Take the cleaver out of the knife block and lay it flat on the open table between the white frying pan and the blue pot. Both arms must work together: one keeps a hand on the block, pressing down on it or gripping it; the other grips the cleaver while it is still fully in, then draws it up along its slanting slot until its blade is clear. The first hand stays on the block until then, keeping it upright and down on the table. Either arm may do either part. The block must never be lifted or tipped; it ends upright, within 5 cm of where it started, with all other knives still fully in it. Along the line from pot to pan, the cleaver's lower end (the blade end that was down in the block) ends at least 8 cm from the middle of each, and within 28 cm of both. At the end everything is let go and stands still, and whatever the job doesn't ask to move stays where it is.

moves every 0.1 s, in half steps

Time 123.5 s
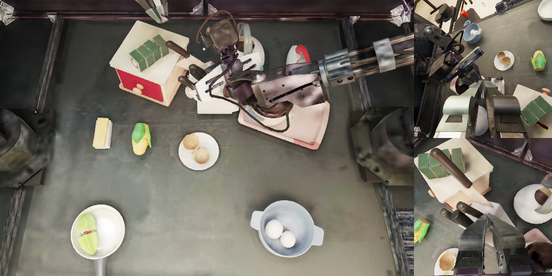C566 R504660362460565564585499553000 L484623364548569446415553492005

R506516500 L492520506500502492536
R506518500 L490532508499502489526
R506516500 L488536507499502489507
R506516500 L490538506497502489500
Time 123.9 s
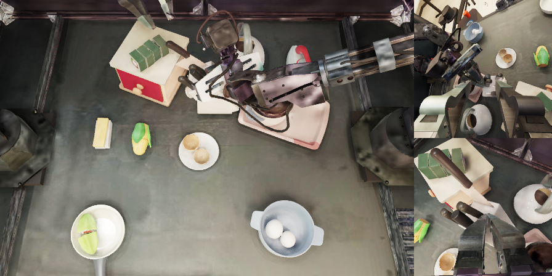C566 R504660362460565564585499553000 L482627365552566445419559494036

R507516498 L493540504497504489500
R506516500 L495540503497504489500
R506518500 L496540501496504491500
R506516500 L498542499496502491500
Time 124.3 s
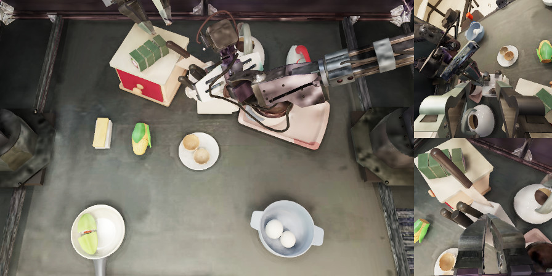C566 R504660362460565564585499553000 L481632366556561444424565495036

R506518500 L502544499496502491500
R506518500 L505548497494502490500
R506518500 L507546498494504492500
R506516500 L504538499495502497500
